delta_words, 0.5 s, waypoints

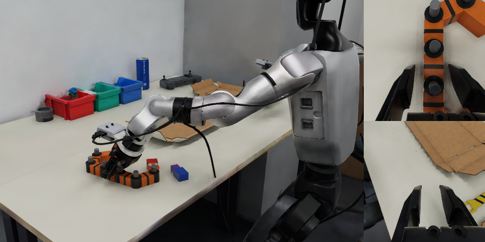R 264 378 1265, -68 68 -30, -38 2 92, 29. L -170 456 850, -49 82 29, 52 1 85, 50. Camera 478, 0 35 94, 100 0 0

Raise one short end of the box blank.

R right 0 tipaway 0 open 1 L right 37 up 61 away 48 tipaway 5 cw 2 tipleft 6 close 1
